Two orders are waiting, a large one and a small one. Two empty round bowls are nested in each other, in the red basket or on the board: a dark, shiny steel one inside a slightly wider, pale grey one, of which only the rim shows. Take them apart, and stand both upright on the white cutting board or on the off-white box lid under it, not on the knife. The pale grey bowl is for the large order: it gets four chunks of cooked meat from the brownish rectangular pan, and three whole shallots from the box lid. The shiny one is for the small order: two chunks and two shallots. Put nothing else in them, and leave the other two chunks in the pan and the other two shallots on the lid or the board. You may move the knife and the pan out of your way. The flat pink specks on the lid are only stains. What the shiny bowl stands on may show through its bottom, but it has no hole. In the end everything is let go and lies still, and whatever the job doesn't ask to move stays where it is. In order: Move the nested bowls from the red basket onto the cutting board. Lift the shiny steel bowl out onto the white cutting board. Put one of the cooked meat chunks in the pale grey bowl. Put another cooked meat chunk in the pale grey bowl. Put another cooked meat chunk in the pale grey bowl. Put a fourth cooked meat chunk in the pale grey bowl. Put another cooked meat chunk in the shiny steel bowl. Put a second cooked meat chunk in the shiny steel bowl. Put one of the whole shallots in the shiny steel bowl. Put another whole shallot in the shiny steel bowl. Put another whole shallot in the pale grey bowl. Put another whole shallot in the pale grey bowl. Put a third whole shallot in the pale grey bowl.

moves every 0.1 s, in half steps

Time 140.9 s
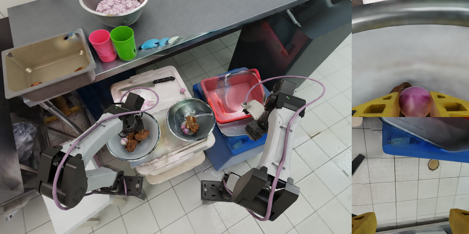C563 R582670325514598515583480553060 L453697340489595530596502527024

L503502513519494498490
L500492510515496499490
L500488508512496501490
L501484506510496500514
L501486506508496500512
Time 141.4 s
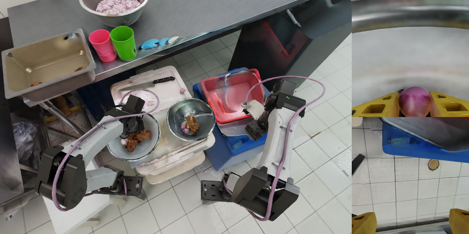C563 R582670325514598515583480553060 L454699341490594533596501527030

L501486504508496500511
L499486504508496500500
L497488503508496500500
L497492503
L498496501
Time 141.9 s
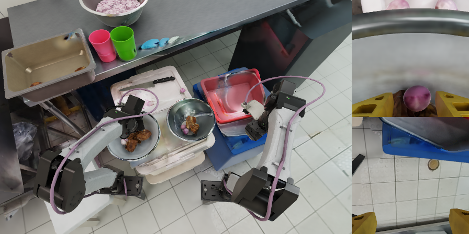C563 R582670325514598515583480553060 L454697342489592537596500529036

hold
hold
hold
L500482498498504501500
L503462497498506501500
L512412501498514501500
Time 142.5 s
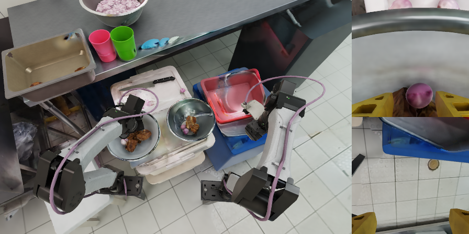C563 R582670325514598515583480553060 L453695342489593536596501529036

L524370510500522500500
L544364531498536500510
L559386539491546502510
L575436555482564506506
L591472569480580508500
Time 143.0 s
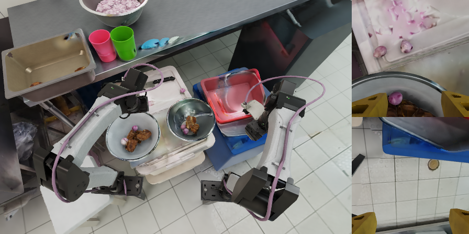C563 R582670325514598515583480553060 L464670354497591541600499507046

L602494588482584506500
L614498601487584503500
L622498611489584502500
L624498612492586500500
L614512599492590500500
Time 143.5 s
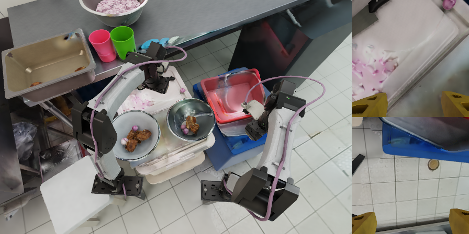C563 R582670325514598515583480553060 L485670379511594533592503462046

L605526587490592500500
L596562572488574499500
L593590565488556499500
L576610543488540499500
L562610531490532498500
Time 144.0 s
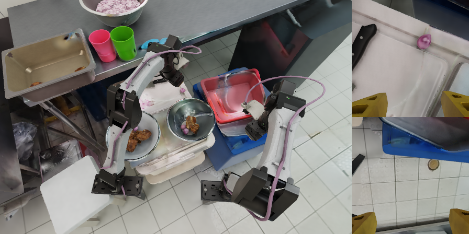C563 R582670325514598515583480553060 L501684395519595523574502432046

L545582519495524495500
L534552520500518492500
L527526517502514490500
L520520509500510492500
L518520504497508493500
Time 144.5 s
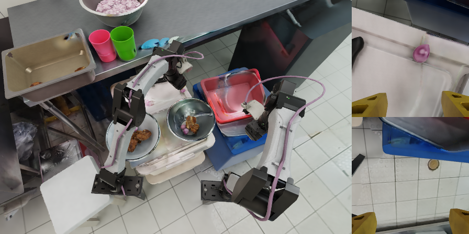C563 R582670325514598515583480553060 L504691398521595523570502428046

L515522499495508495500
L515522497495508495500
L513522497495508495500
L511520496495506497500
L507514497497504497500
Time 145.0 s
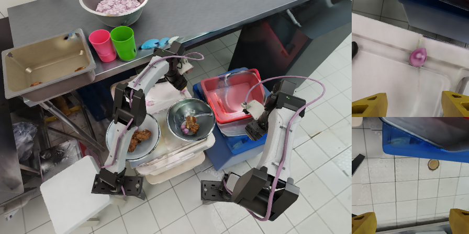C563 R582670325514598515583480553060 L506693398523595521568500427046

L505508497
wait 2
L500496500
L498496500
L498496500
L498496500
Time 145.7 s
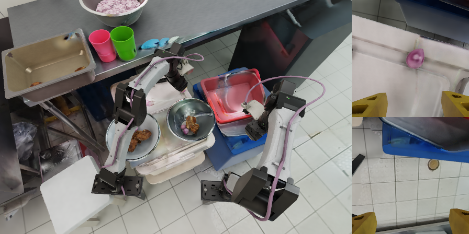C563 R582670325514598515583480553060 L506694398524595520567498426046

L500494500
L500494502
L500494500
L500494500
L500494500
L498496501
L498494501
L498496501
L498496501
L498496501
L501500502500510500500
L505506505500520500500
L510520511503542497500
L517538514501560496500
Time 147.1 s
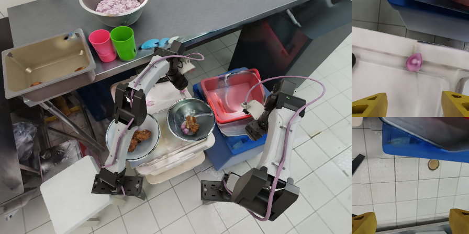C563 R582670325514598515583480553060 L508692399527594520558500419046

L516560510497562497500
L510566509497558497500
L507570497494540499500
L511566496494526499500
L515558499495514497500
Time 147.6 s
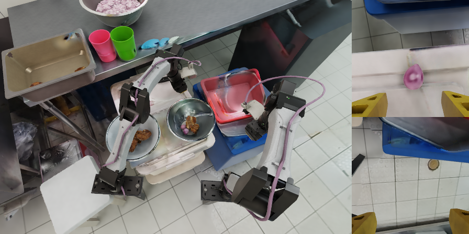C563 R582670325514598515583480553060 L510701400532594512535500406046

L512556501495508497500
L510554502497506497500
L508552500494504499500
L506554499494502499500
L509554498494502499500
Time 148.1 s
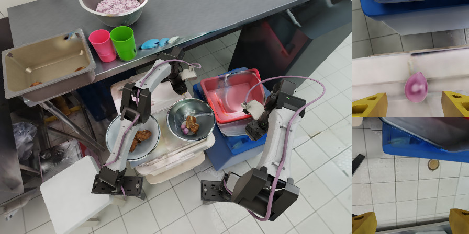C563 R582670325514598515583480553060 L511706401532594512534500406046

L507546497494502499500
L505540495494502499500
L505536495494502499500
L504536493492502498500
L504532493492502498500
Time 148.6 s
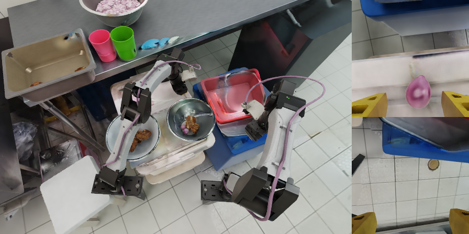C563 R582670325514598515583480553060 L511707402533594512534501406046

L504532493492502498500
L504530493494502501500
L501520494
L501510496498502500460
L502500499500500500460
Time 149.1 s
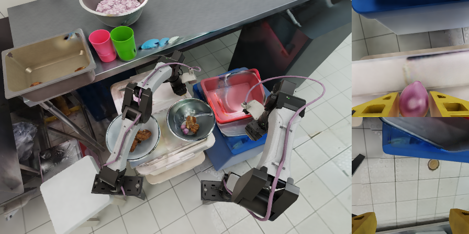C563 R582670325514598515583480553060 L511712401533594509533498406022

L502498500500500500475
L500496500500500500481
L500496500500500500481
L500498500500500500481
L500496500
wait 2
L497478495500498500490
L492458492500496500490
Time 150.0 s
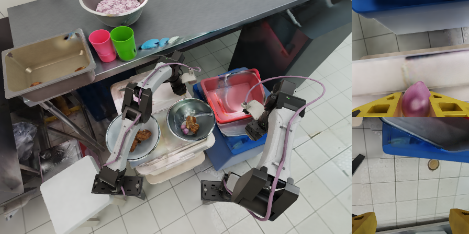C563 R582670325514598515583480553060 L511712400533594508533497406019

L480410479500490498490
L469362468502486499490
L452320452505480497490
L440298441505476495490
L422324422503468497490
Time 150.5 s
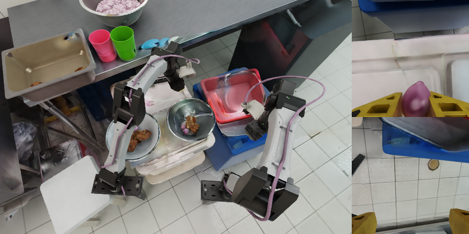C563 R582670325514598515583480553060 L507689392534593511538497408019

L406358412499462498490
L392406402492438498490
L391428406493420496490
L386450401497406495490
L383456404501400494490
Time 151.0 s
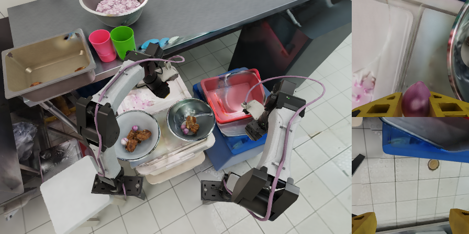C563 R582670325514598515583480553060 L487674369529594515569490428019

L377468403503398495490
L376476407505398495490
L389496420503396495490
L401512431501394494490
L416552445503412497490
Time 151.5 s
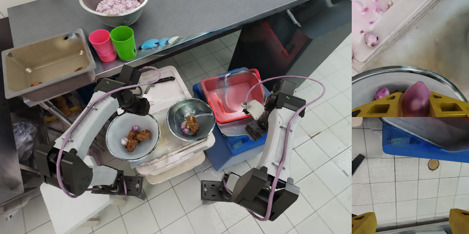C563 R582670325514598515583480553060 L467674347520595526596486477019

L425586451502428499490
L446594475506448501490
L469582501510462500490
L488556526516472500490
L493542531518478500490
